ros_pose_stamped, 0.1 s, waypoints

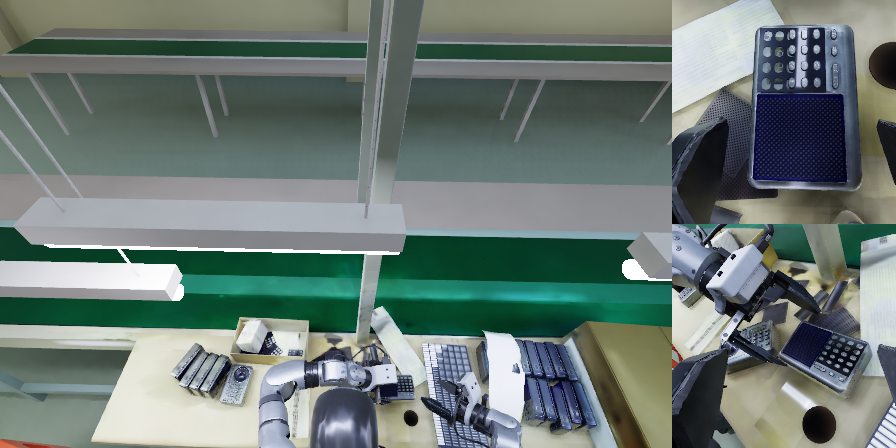R 190 -223 164, 55 75 -37, 62 -67 -41, 80. L 239 -122 57, 11 -70 -71, -99 -7 -9, 79. Camera -96 22 1073, 69 2 -72, 3 -100 0
right_pose: {position: {x: 0.1904, y: -0.2233, z: 0.1636}, orientation: {x: -0.805, y: -0.194, z: -0.430, w: 0.360}}
right_gripper: {position: 0.0798}
left_pose: {position: {x: 0.2392, y: -0.1219, z: 0.0567}, orientation: {x: 0.663, y: -0.645, z: 0.306, w: 0.228}}
left_gripper: {position: 0.0788}

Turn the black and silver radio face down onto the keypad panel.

right_pose: {position: {x: 0.1909, y: -0.2239, z: 0.1634}, orientation: {x: -0.806, y: -0.195, z: -0.431, w: 0.356}}
left_pose: {position: {x: 0.2363, y: -0.1230, z: 0.0553}, orientation: {x: 0.663, y: -0.645, z: 0.301, w: 0.233}}
left_gripper: {position: 0.0798}
